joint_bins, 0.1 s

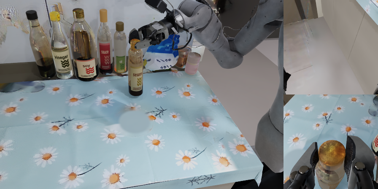R joints -73 -64 95 -127 -53 -3 58, 507 -233 210, 91 33 -26, 34 -94 -1, 35. L joints 95 -73 -148 -117 14 -50 -71, 356 451 180, 90 -36 -25, -37 -93 2, 121. Camera 633 402 546, -19 -74 -65, -98 20 6

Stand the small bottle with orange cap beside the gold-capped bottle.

125 130 128 129 128 128 125 0 128 128 128 128 128 128 128 255
